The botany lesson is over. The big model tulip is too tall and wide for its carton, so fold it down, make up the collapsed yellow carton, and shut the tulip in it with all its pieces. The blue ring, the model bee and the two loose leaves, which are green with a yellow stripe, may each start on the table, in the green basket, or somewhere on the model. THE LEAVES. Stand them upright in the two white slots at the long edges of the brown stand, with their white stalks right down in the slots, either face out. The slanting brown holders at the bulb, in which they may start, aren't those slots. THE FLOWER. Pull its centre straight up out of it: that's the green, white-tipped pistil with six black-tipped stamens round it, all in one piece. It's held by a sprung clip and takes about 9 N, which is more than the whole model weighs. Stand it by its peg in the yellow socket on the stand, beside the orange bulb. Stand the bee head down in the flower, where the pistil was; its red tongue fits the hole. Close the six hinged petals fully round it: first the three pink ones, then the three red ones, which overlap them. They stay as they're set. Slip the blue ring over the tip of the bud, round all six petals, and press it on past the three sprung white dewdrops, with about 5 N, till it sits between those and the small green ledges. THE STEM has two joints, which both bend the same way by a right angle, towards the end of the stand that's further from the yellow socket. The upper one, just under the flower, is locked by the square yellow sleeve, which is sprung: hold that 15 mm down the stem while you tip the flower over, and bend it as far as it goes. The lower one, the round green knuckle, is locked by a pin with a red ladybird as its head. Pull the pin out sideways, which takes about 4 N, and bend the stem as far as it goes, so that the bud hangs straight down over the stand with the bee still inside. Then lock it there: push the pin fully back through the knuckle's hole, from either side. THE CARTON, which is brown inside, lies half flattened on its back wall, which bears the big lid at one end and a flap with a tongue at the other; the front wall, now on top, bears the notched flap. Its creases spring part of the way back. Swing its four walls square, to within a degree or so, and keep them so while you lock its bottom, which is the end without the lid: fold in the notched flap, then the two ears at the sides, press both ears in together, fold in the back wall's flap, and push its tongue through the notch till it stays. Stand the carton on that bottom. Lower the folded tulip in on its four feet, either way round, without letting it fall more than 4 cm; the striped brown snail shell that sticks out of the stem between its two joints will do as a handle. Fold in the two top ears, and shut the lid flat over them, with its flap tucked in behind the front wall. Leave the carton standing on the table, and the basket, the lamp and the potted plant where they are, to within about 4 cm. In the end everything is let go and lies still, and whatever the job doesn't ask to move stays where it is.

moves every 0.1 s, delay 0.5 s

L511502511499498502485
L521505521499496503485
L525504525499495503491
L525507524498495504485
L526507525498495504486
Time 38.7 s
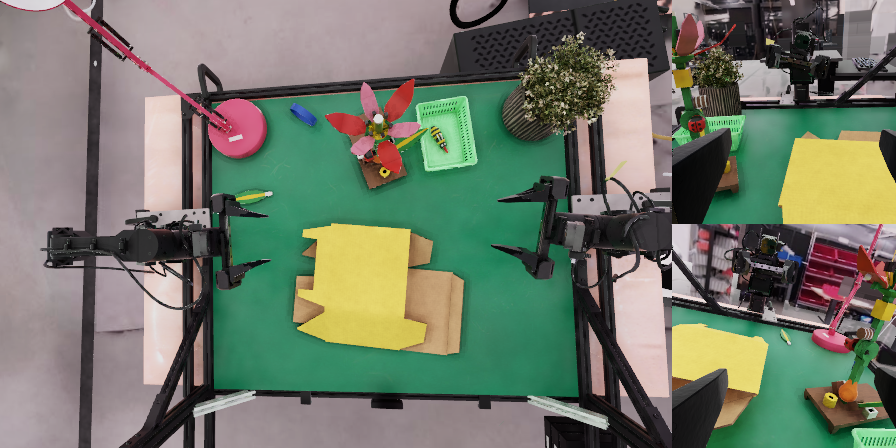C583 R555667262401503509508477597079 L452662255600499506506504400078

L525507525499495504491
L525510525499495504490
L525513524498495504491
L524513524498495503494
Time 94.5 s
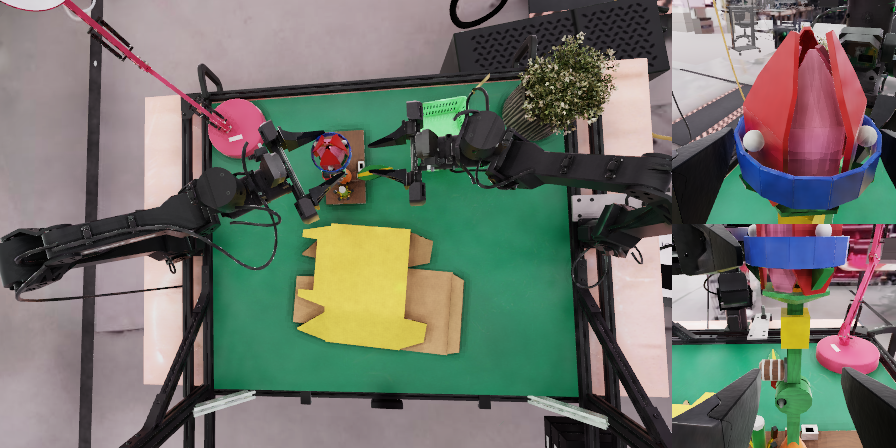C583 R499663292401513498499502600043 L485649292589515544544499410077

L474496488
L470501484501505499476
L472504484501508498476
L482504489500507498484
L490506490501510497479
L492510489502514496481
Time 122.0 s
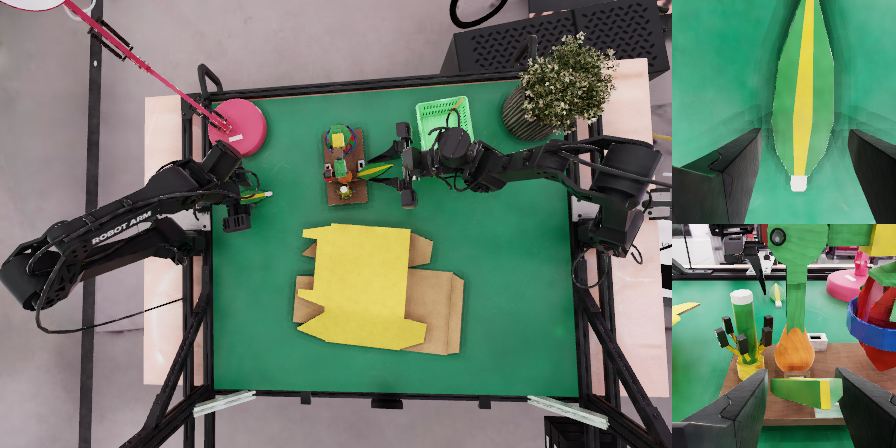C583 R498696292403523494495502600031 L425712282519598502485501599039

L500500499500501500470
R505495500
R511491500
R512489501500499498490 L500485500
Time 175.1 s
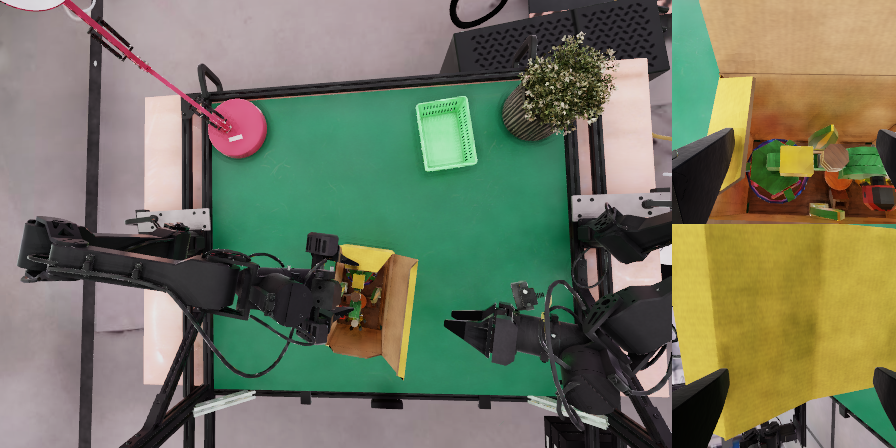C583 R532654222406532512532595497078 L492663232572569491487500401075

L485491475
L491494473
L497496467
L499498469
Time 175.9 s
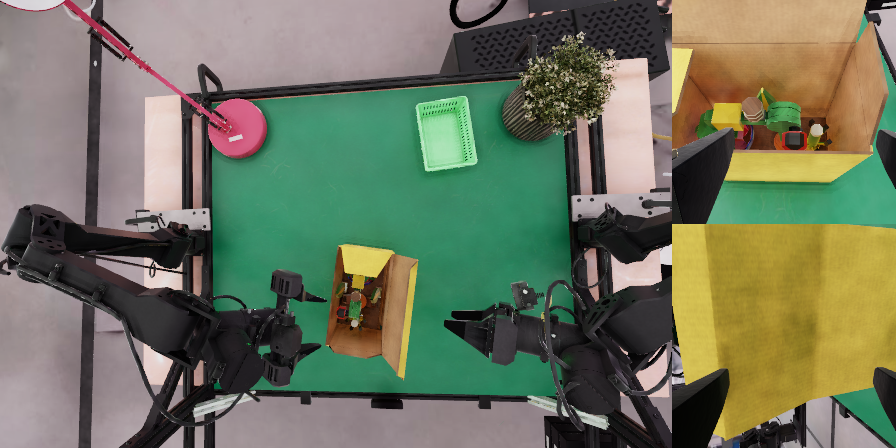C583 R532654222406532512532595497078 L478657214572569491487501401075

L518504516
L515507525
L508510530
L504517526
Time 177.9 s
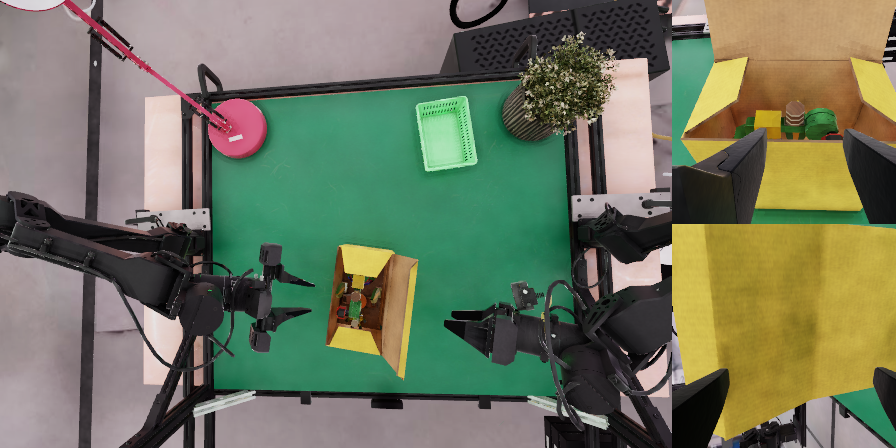C583 R532654222406532512532595497078 L473658229589545488487500401040

L496500501500500498500
L498499500
hold
hold
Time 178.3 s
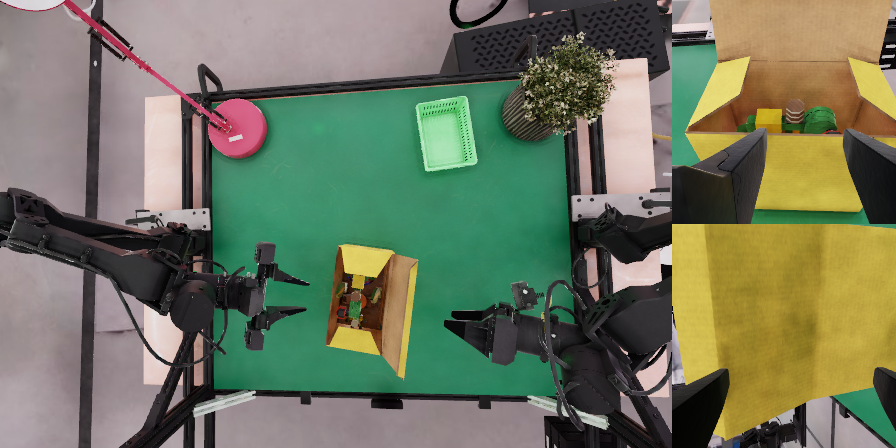C583 R532654222406532512532595497078 L471658229590541488487499401040

hold
hold
hold
hold
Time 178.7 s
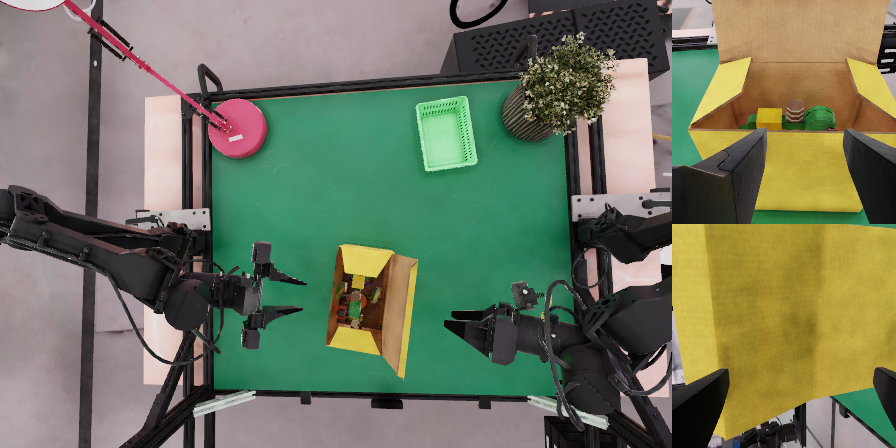C583 R532654222406532512532595497078 L470658229591540488487500401040

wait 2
R487507501499501501500
R474514503500501502500
R469517504500501503500
R468513504500501499500
R465509505498501496500
R474504504498501496500
R479500503498500491500
R480498503498500485500
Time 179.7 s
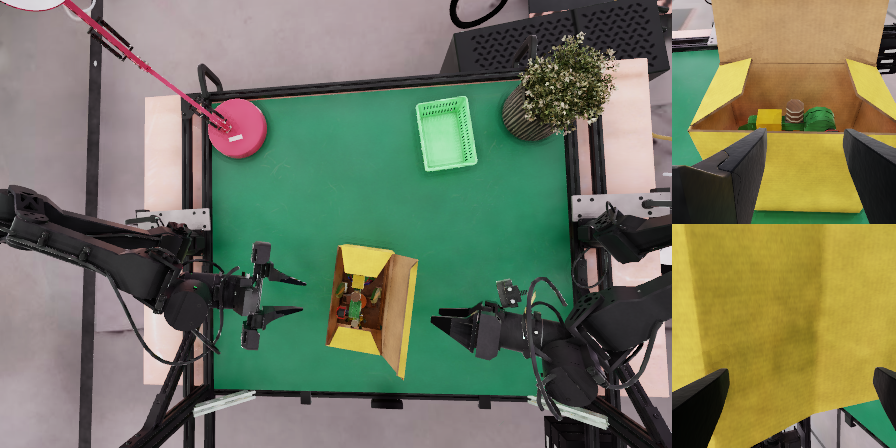C583 R522659222406530513530595496078 L470657229591539488487500401040

R480498504497500482500
R482502503497500482500
R484503503497500482500
R487504502497500482500
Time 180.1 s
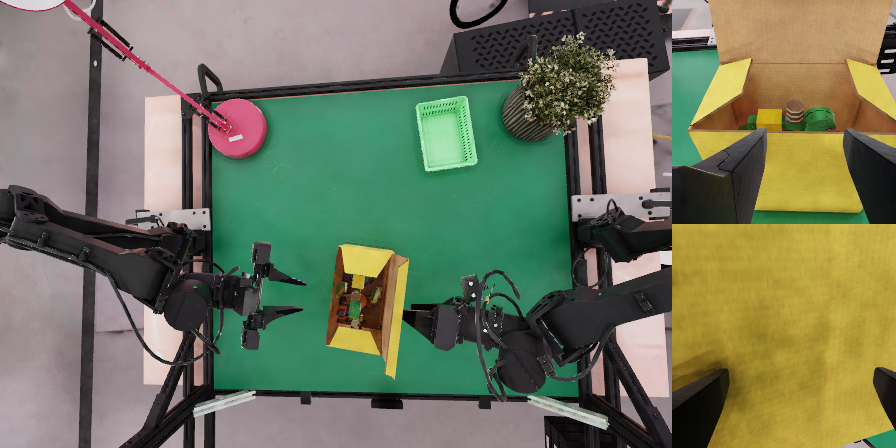C583 R511660224409540514540592494078 L470657229591539488487500401040

R493503501498500490500
R494503501498500491500
R493504501498500489500
R493503502498500489500
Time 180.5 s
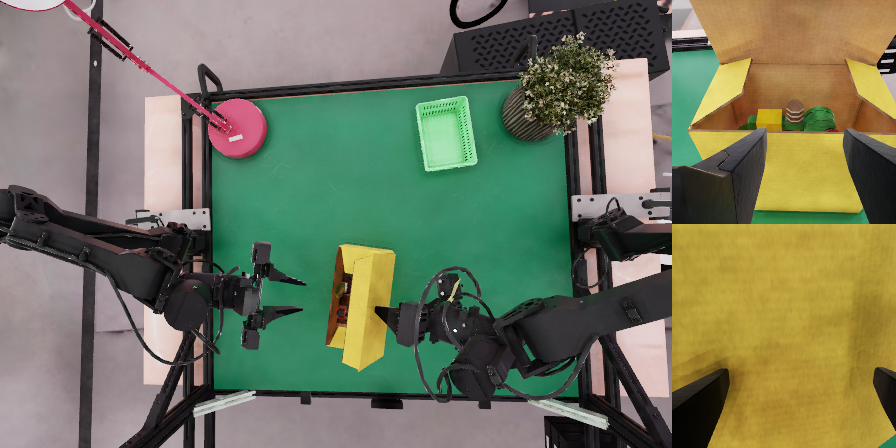C583 R505661225421560512559580491078 L470657229591539488487500401040

R496505501498500491500
R497505500499500493500
R497505500499500493500
R497505501499500493500
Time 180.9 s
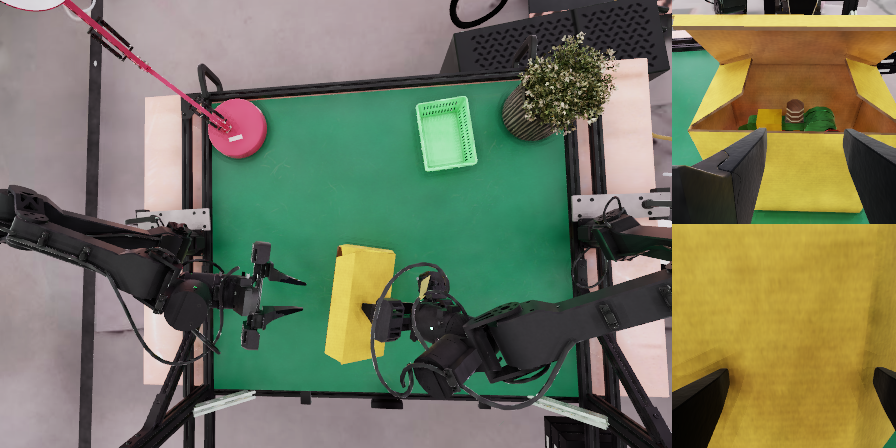C583 R502662225432573510572569489078 L470657229591539488487500401040

R498506501498500493500
R499504501499500495500
R500502499
hold
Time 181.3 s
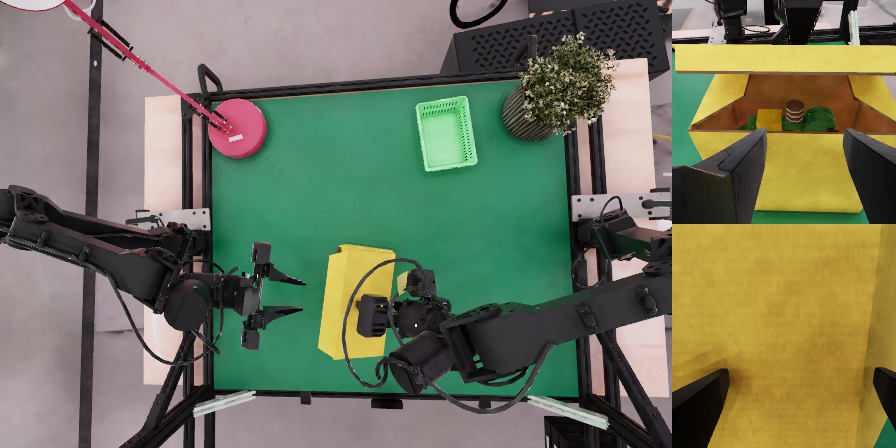C583 R501664225440579509579561488078 L470657229591539488487500401040

hold
hold
hold
hold
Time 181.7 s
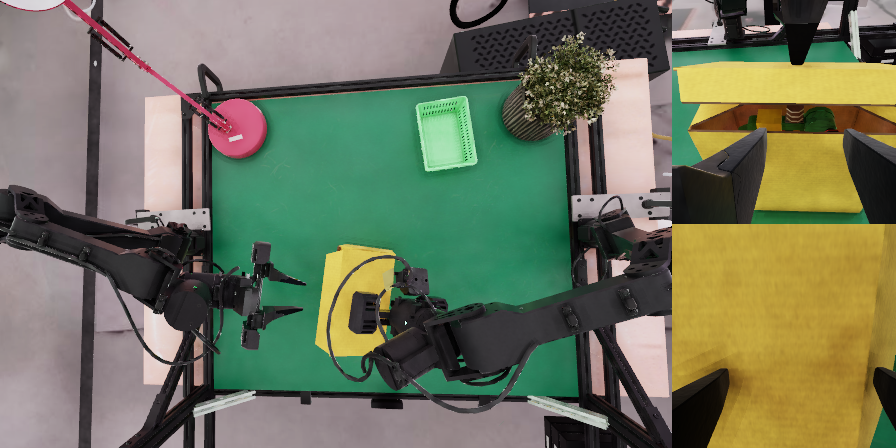C583 R500665226446583508583555487078 L470657229591539488487500401040

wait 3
L510501499499500498500
L521501498499501495500
L521504498499501496500
L515506498
L509507498
L507507498
L506508498
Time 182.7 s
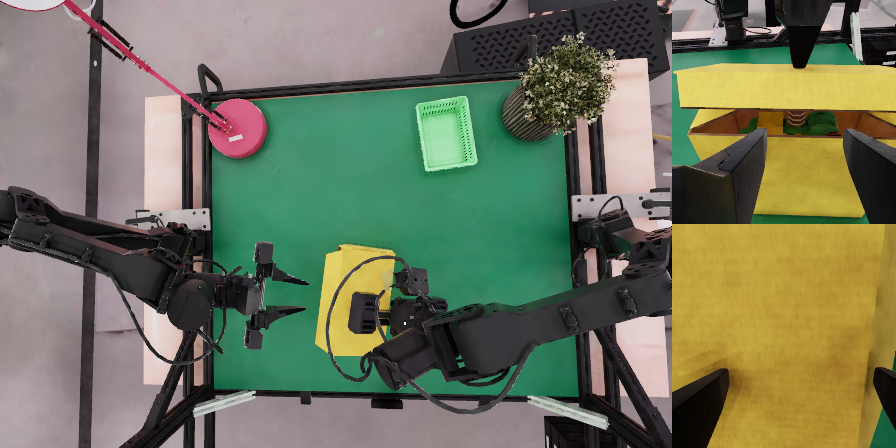C583 R500665226446584508583555487078 L474658229592537488488499401040

L507507498
L507508499
L507507498
L505508498
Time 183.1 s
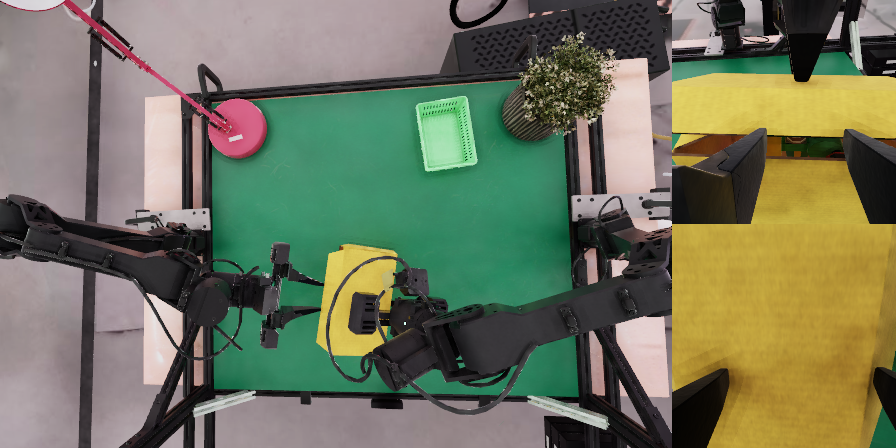C583 R500665225446584508583555488078 L478660228593536487487499401040

L504509500
R499502500 L502509500
R500503500 L501507499
R500506500 L500505499
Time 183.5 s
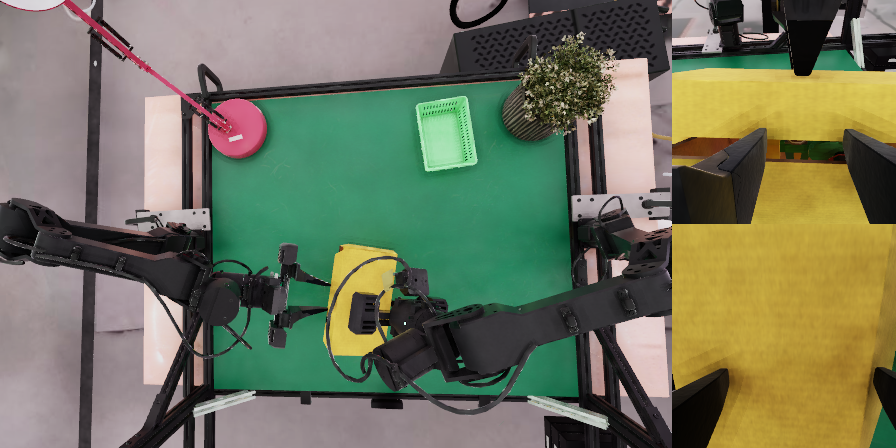C583 R500665225446584508583555488078 L481663228593535487487499401040

R499505500 L500506500
R500505500 L500504500
R500506500
R500507500
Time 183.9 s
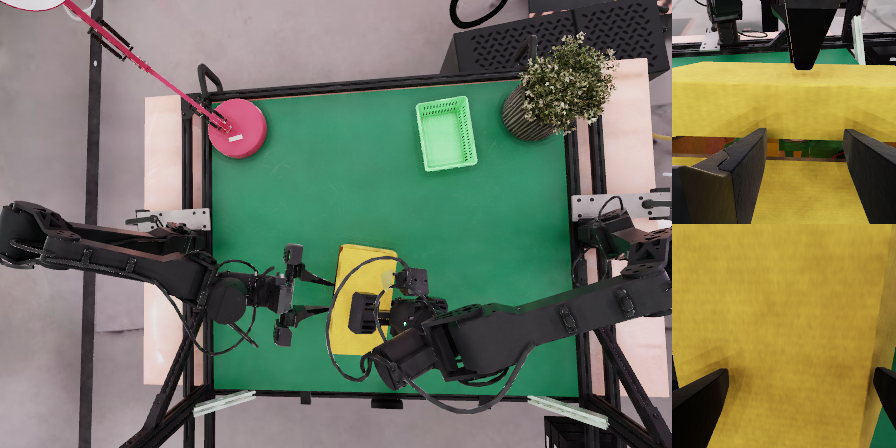C583 R500667225446584508583554488078 L482666228593535487487499401040

R500508501 L500499500
R500508500 L499499500
R500507500 L498499500
R500505501 L497500500
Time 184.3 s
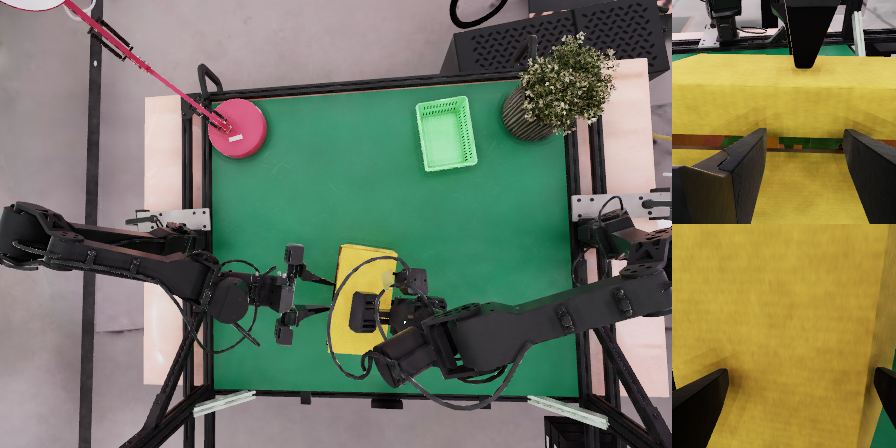C583 R500668225445583508583555487079 L482667228593536487487499401040

R500504501 L497500501
R501503500 L491496502
R500502500 L486494503
R501503501 L485494503500500501500
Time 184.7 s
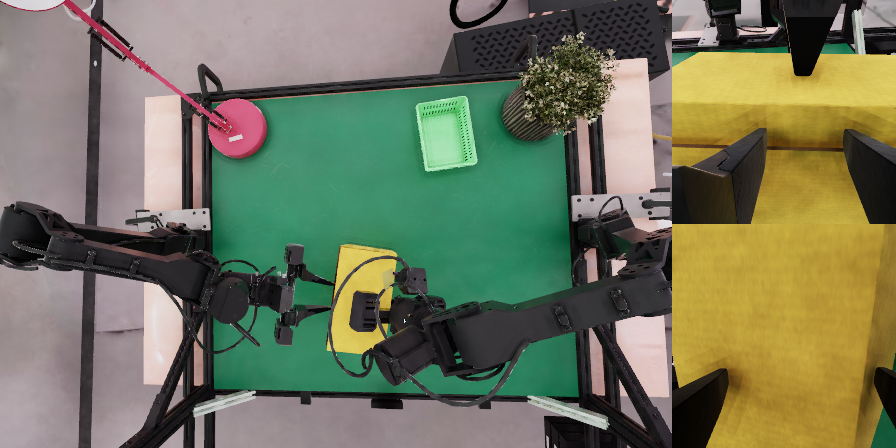C583 R500670225445583508582555487079 L482667228592536487487499401040

L491497501
L493498501
L492497501500500501500
L492497502
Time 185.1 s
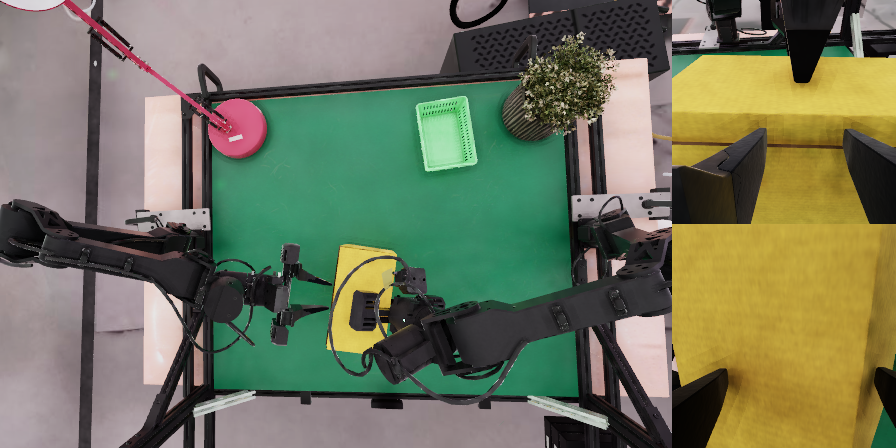C583 R500671225445583508582555487079 L479666228593535487486499401040

L494497502
L495498501
L495497501501500501500
L495497501
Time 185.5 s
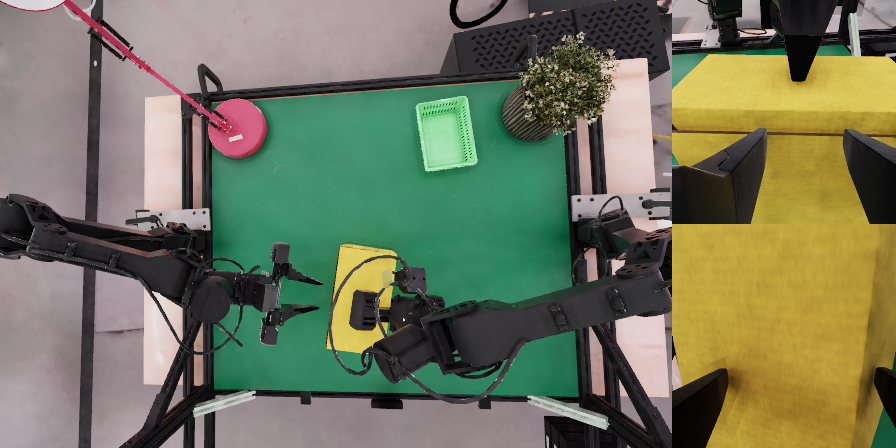C583 R500671225445583508582555487079 L475664228592536487486499401040

L495498501
L497499501
hold
hold
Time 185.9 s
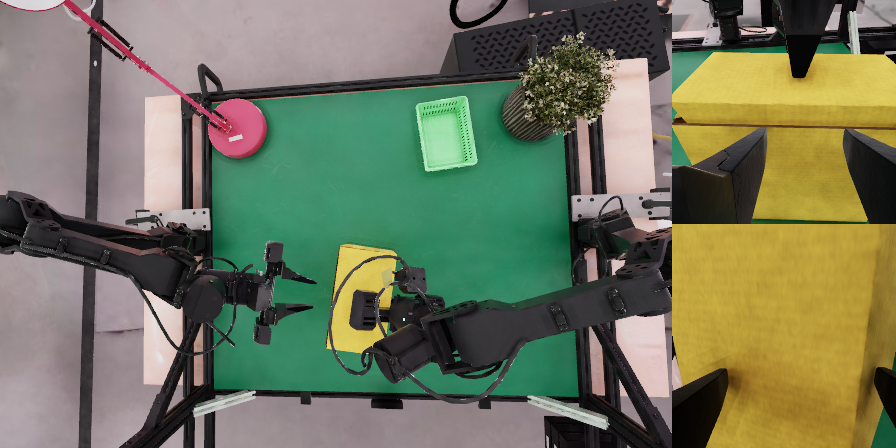C583 R500671225445583508582555487079 L473663229592537487486499401040

hold
hold
hold
hold
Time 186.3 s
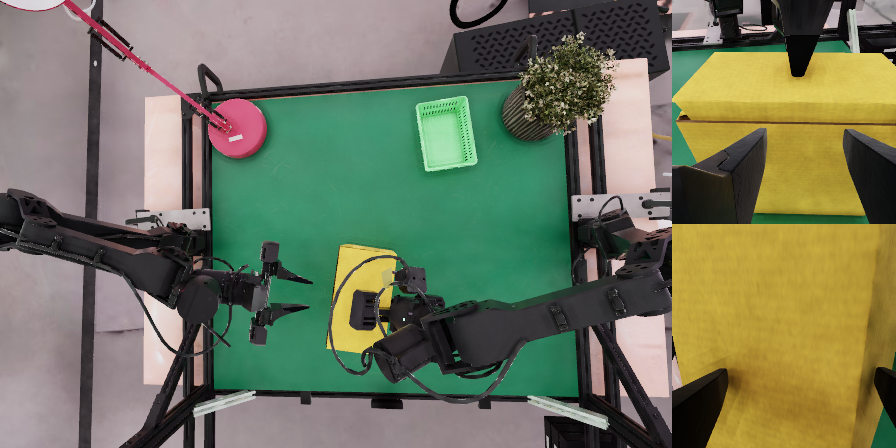C583 R500671225445583508582555487079 L472662229592538487486499401040

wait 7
R500502500499500496500
R500504500499500494500
R499504499499500495500
R499504499
R499501499
hold
R502494499 L486494503500500503538
R505489498 L472489504501501506538
